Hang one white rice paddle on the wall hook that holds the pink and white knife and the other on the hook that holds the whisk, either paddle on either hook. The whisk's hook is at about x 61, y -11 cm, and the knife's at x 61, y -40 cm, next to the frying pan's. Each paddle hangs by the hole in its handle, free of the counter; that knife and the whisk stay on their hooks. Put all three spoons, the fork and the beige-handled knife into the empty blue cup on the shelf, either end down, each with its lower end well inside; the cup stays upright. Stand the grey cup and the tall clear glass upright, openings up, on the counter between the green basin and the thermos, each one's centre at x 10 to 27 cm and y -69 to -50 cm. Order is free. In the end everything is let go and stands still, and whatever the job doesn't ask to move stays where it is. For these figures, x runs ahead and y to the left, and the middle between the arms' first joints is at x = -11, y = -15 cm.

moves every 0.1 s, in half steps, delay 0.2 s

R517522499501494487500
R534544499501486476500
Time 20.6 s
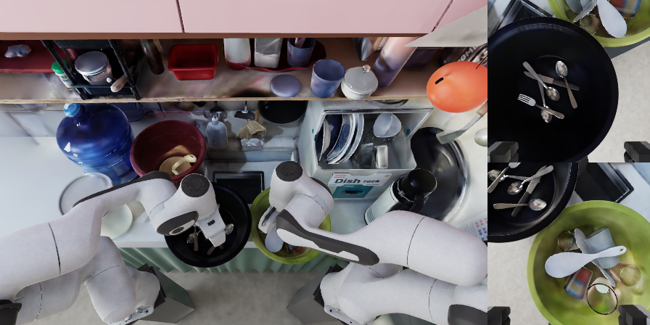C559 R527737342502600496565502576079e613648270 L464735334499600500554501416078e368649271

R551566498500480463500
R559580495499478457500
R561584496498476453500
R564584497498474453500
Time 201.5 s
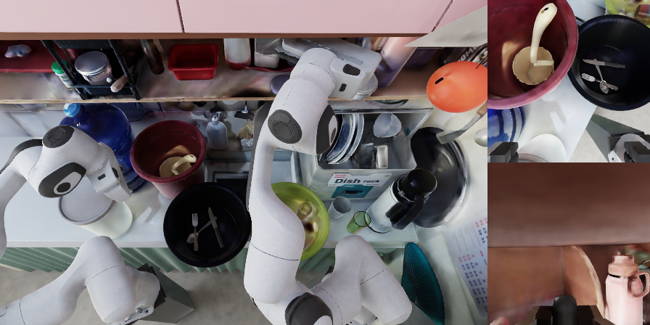C559 R552599400549493587587504451016e521682271 L398711362518598510550500413078e327692260

R521494559503490503500
R516496552503490503500
R511506541502490506500
R508516534499490507500
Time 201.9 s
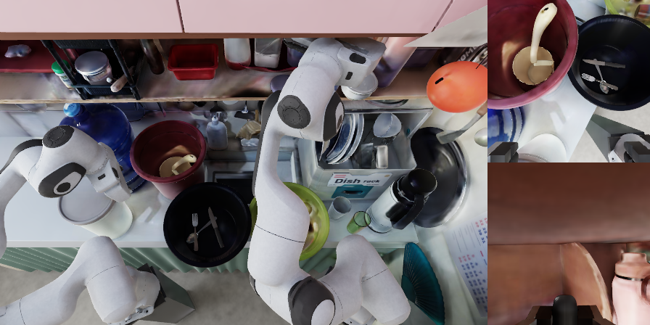C559 R556599408549494587587505452016e522678276 L398711362518598510550500413078e327692260

R506528525496490510500
R507538521494490511500
R509552520491490515500
R510560519488490518500
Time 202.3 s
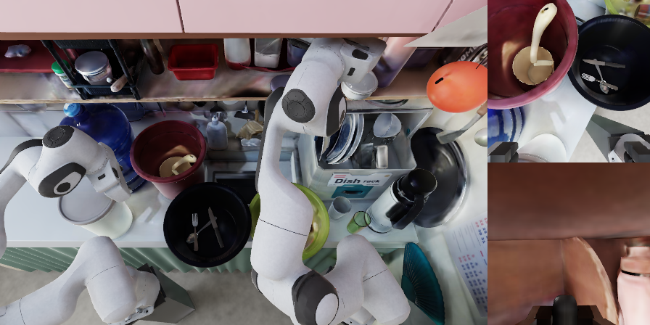C559 R558602412548497588588506452016e523676278 L398711362518598510550500413078e327692260

R509562516488490518500
R503548512491490515500
R502542510493490514500
R499538509493490514500
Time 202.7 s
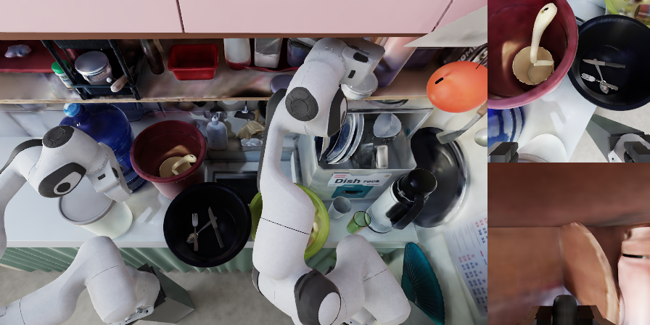C559 R560608414548503588587508452016e524675277 L398711362518598510550500413078e327692260

R501538508492490512500
R499538509492490512500
R499536509492490512500
R499536509492490512500
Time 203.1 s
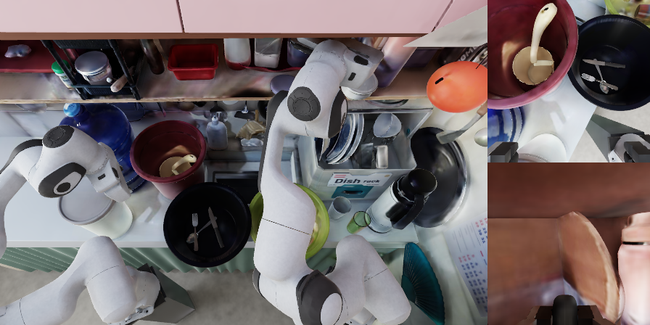C559 R560612415547507588587510452016e524675276 L398711362518598510550500413078e327692260

R499534509494490511500
R499530507496490510500
R496524506497490508500
R495520504497490508500
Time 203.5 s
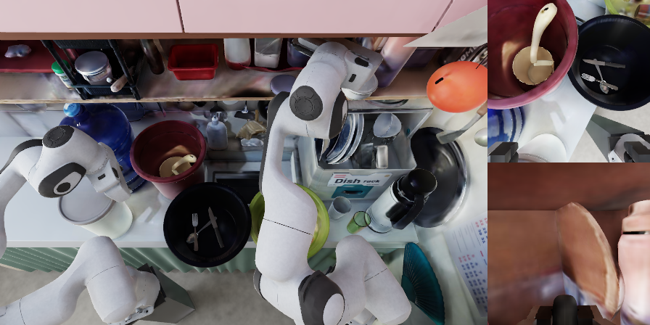C559 R561614415547510588587511452016e525674276 L398711362518598510550500413078e327692260

R493516505499492507500
R495516504499492507500
R495516504499492507500
R495514504498492505500
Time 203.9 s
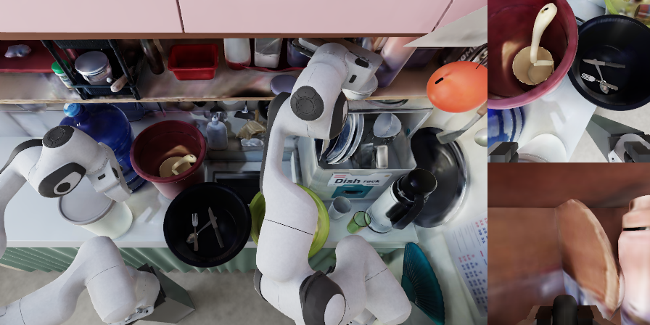C559 R561615416546511588587512453016e525674275 L398711362518598510550500413078e327692260

R496508502499494503500
hold
hold
R503496501
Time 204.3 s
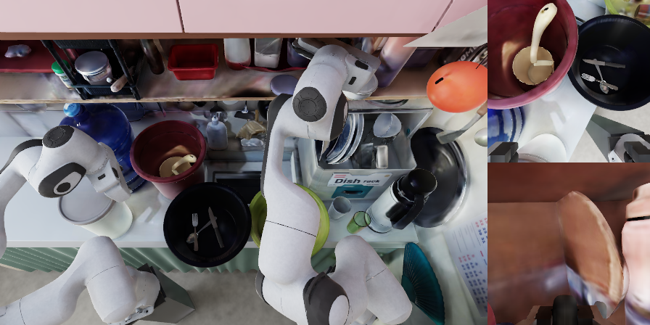C559 R560618416543514589588514455016e526673274 L398711362518598510550500413078e327692260

R503494501
R502496499
hold
hold
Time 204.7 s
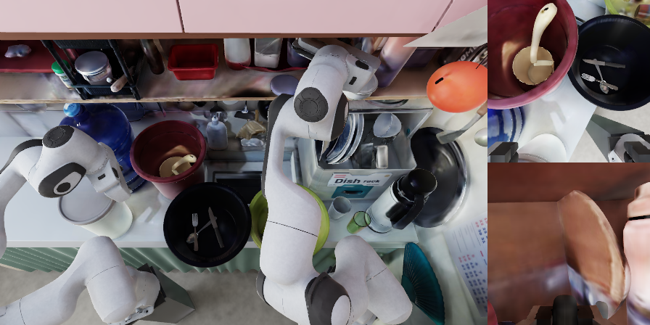C559 R560617416543513589589514456016e527673274 L398711362518598510550500413078e327692260

hold
R502500499500500500514
R502500499500500500510
R502500499500500500507
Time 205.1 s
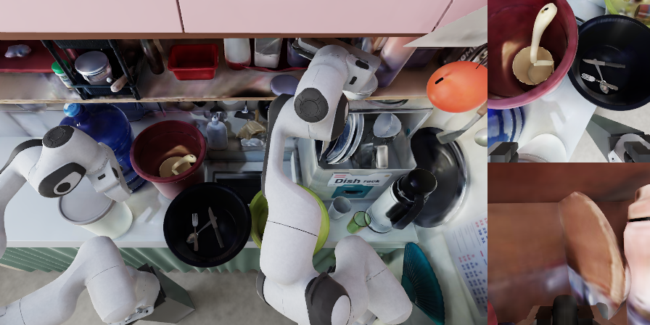C559 R560617416542513590589513456018e527673274 L398711362518598510550500413078e327692260

hold
hold
hold
hold
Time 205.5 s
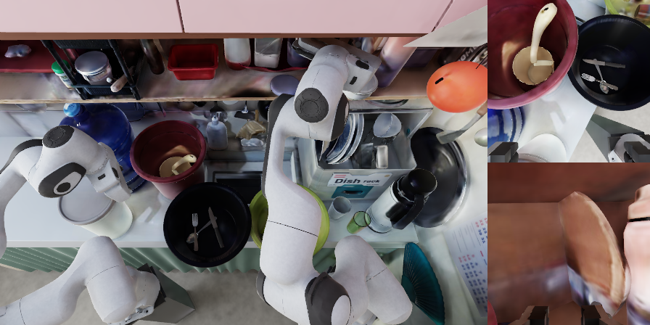C559 R560617416542513590589513456023e527673273 L398711362518598510550500413078e327692260

R487490475
R474482448
R461474423
R462480425
R455498419493504499500
R450514419488506498500
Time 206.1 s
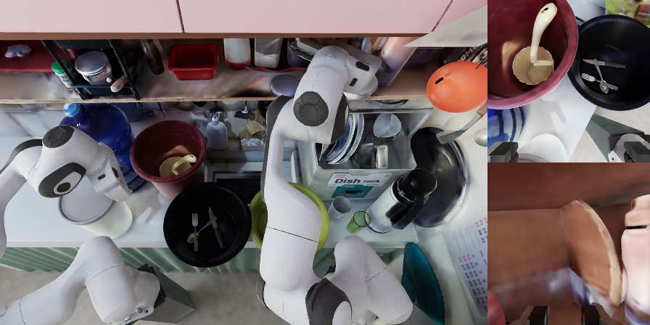C559 R557613410541511591590514458023e527674270 L398711362518598510550500413078e327692260

R447526416485506495500
R459524428488506497500
R459540435483506496500
R461556443480508493500
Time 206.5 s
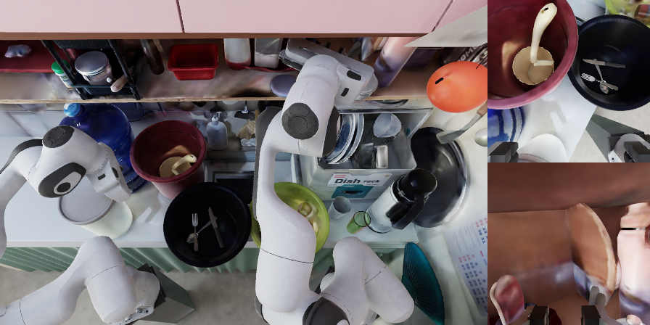C559 R549614401540515591590512458023e526679263 L398711362518598510550500413078e327692260

R455570445475508493500
R463560453480508493500
R459566454478506494500
R458572457475506493500
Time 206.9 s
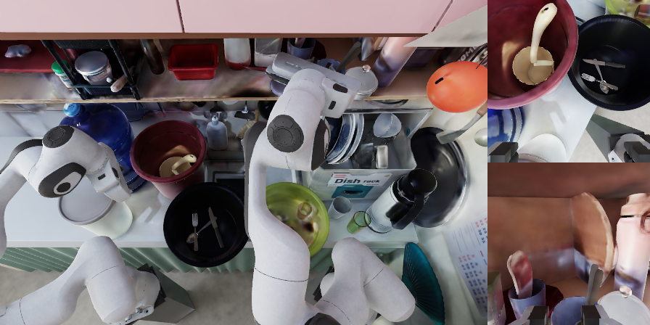C559 R542621394540523589590506458023e526683257 L398711362518598510550500413078e327692260

R453580457473506492500
R462568462477506492500
R462570462476504495500e515514463
R462574462474504496500e517510464
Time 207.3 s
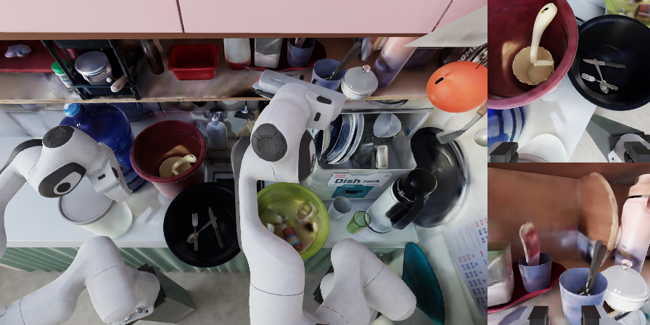C559 R535630390540532586591499458023e526687252 L398711362518598510550500413078e327692260

R459584461470504495500
R466570467475504498500
R467572468473504498500
R467574468471504499500
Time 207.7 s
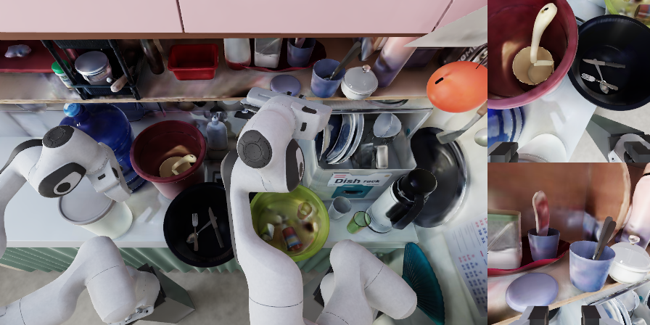C559 R528641386539542582592492461023e528688248 L398711362518598510550500413078e327692260

R463584468468502501500
R469568472474502500500
R465572474470500502500
R464576476469500504500
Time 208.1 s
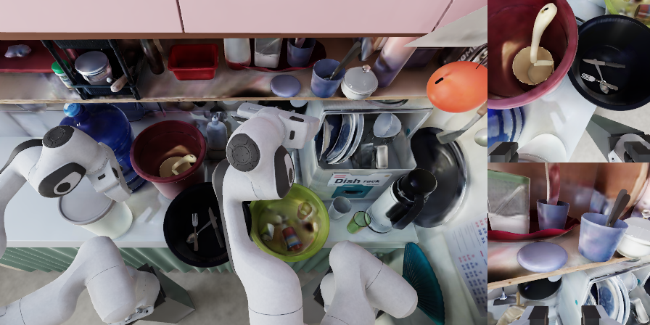C559 R523651383538551577592486463023e530688245 L398711362518598510550500413078e327692260

R459586474463498505500
R465568480470498506500e526466495
R463568479468498507500e527462497
R460572478466498508500
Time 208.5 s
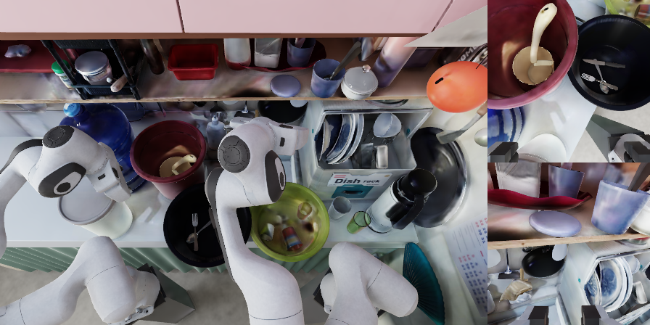C559 R518662380537561570593482467023e532687243 L398711362518598510550500413078e327692260

R454582474462498507500
R461564480470500506500
R458564479469500504500
R458568477467500505500
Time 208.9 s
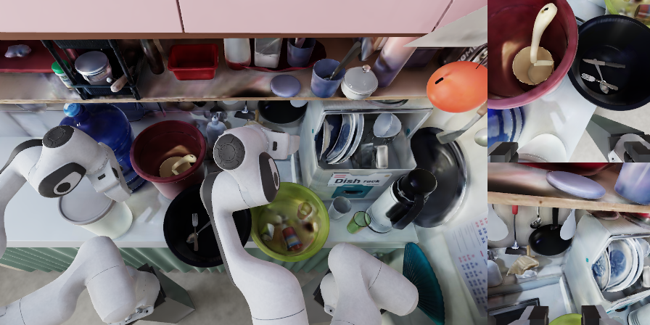C559 R512673378533572561594479474023e535684243 L398711362518598510550500413078e327692260

R452578473463498505500
R461560475469500504500
R461562475467500505500
R459564474466500506500
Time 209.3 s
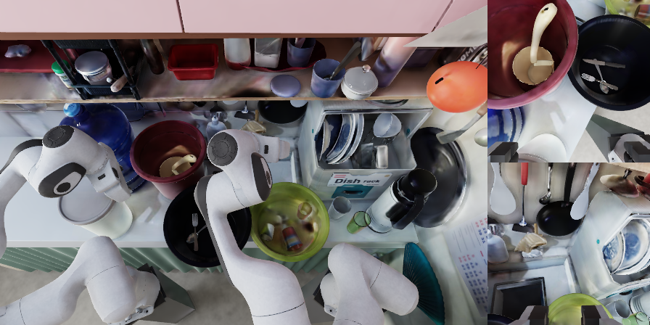C559 R507684375531580552595477480023e536681244 L398711362518598510550500413078e327692260

R453576472463498505500
R461560475469500504500e518456527
R461562475469500504500e517456530
R460564473467500505500
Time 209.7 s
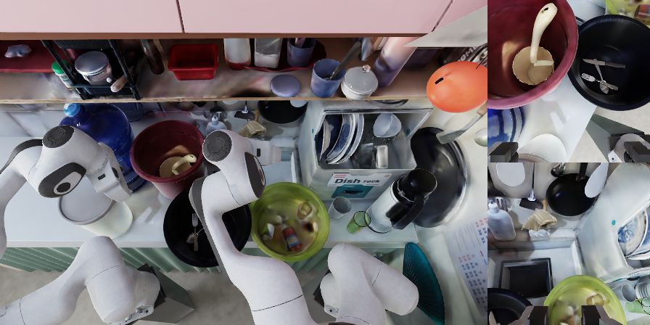C559 R501694373528587541596476486023e537677246 L398711362518598510550500413078e327692260

R456574469463500505500
R462560473469500504500
R463562474471500504500
R463564474471500504500
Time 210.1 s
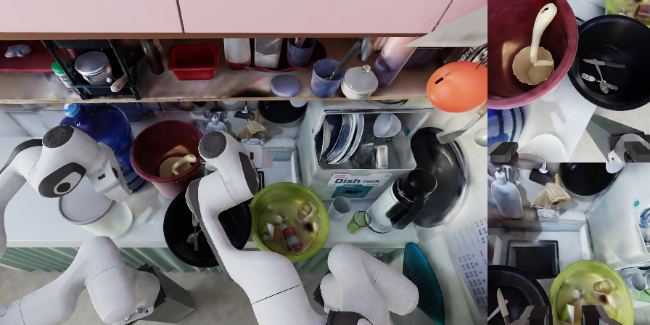C559 R496705370525592529597476494023e538673249 L398711362518598510550500413078e327692260

R460574473468500503500
R468560481474500500500
R471564482475500502507
R469566483477498501507
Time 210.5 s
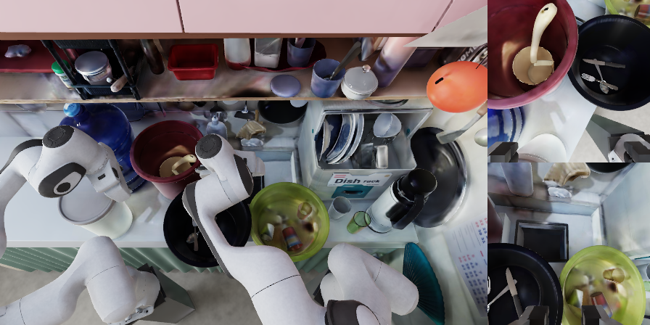C559 R490716366522596519598478500023e539671252 L398711362518598510550500413078e327692260

R464574483475496502500
R473560488479496502500e495480539
R472564490481494502505e495480539
R470568491483492505505
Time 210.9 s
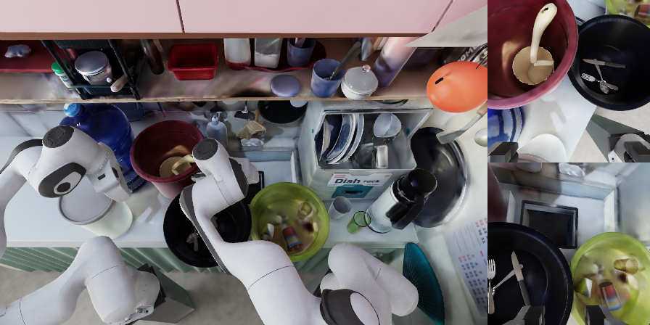C559 R486727363520598509598479505029e538669256 L398711362518598510550500413078e327692260

R467578488481490506500
R475566491484494504500
R476570490484492504506
R476574489484492504506
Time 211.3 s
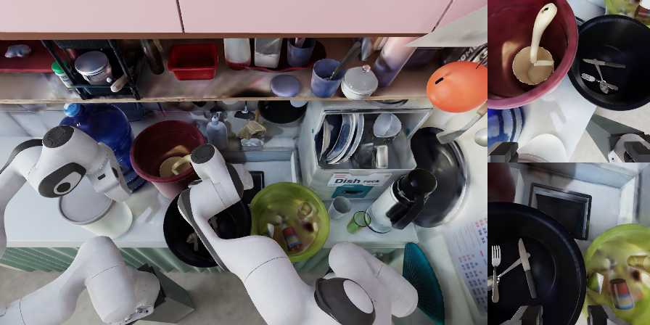C559 R481737360518598502598482512032e537668260 L398711362518598510550500413078e327692260

R473584488485490506500
R478570490486492504500
R478572490486492504506
R476574489486492504506
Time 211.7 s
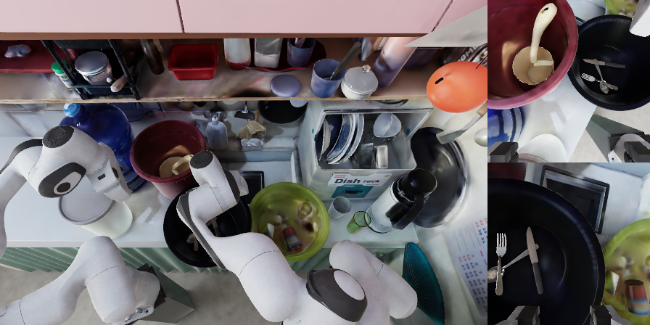C559 R477749358515599497597486519037e534669263 L398711362518598510550500413078e327692260

R471582488485490506500
R477566492487492505500
R475568491487492505505
R472570490487492505505
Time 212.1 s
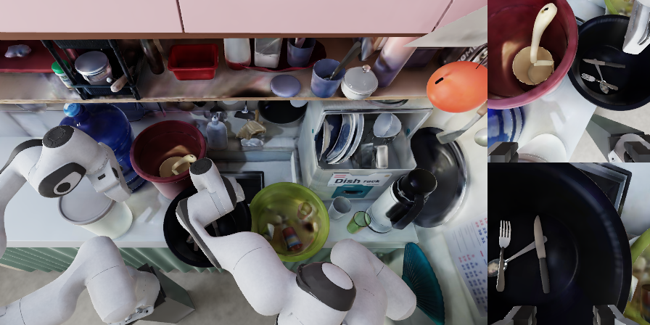C559 R474760355513599491596490526041e531670266 L398711362518598510550500413078e327692260

R467578490484490504500
R471566493488492503500
R472560496490492502506
R476552499492494501506
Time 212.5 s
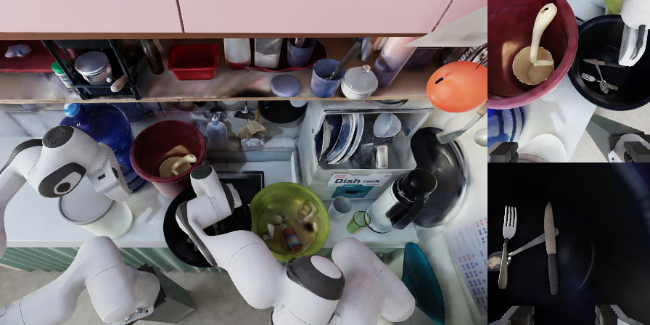C559 R470771352510598485595495531045e528672269 L398711362518598510550500413078e327692260

R477550501494494501500
R480546504496494500500
R482542508497496499500
R484536509497496499500
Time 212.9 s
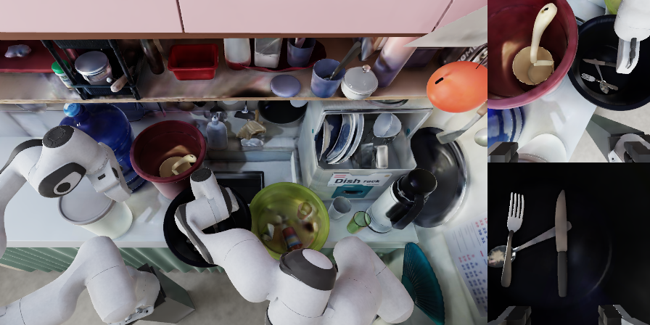C559 R468777350508598480594499535049e526674272 L398711362518598510550500413078e327692260

R486532508
R486530508
R488530507498498496500
R488530507
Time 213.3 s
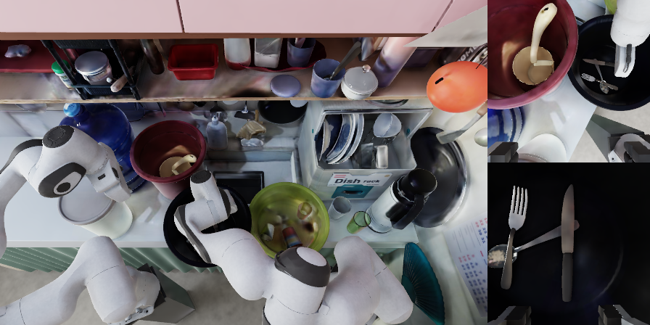C559 R466781350507597479593501537049e524676273 L398711362518598510550500413078e327692260

R489526509
R491520510
R491514510
R493512509
